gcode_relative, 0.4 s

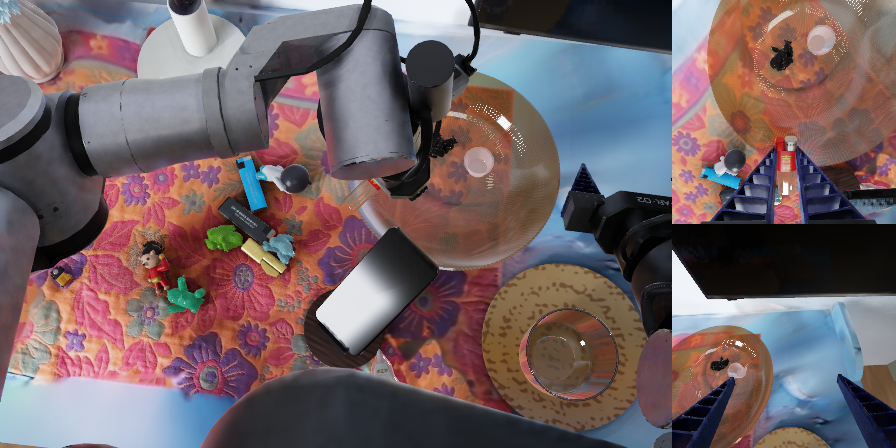R 434 -219 227, 80 12 -59, 14 -99 -2, 103. L 413 28 130, 20 -13 -97, -55 -83 0, 20. Camera 141 16 878, 25 7 -97, 26 -97 0

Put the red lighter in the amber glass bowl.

T2 G91 G1 X20.4 Y-48.4 Z-17.5 A-1.2 B-1.9 C-12.7 S0.0
